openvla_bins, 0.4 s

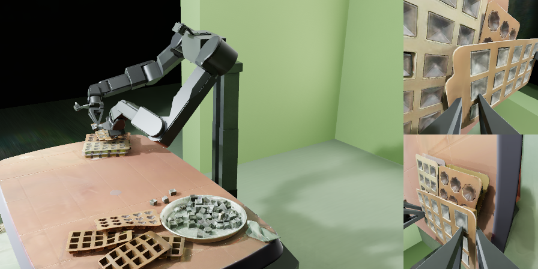R -514 -57 2279, 19 93 -32, -30 36 88, 16. L -412 6 2136, -29 53 80, -31 -84 44, 19. Base. Camera 810, 0 -94 -34

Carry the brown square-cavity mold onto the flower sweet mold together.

124 133 130 125 129 132 34 126 138 124 127 127 127 40 128 128 128
